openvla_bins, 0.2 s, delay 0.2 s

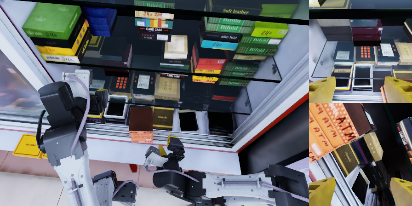R 44 161 727, -17 -69 70, 47 -68 -56, 70. L -207 -39 599, 6 -52 85, 100 7 -3, 60. Camera 871, 1 -54 -84

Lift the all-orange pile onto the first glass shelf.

116 134 140 134 144 117 192 128 128 128 128 128 128 162
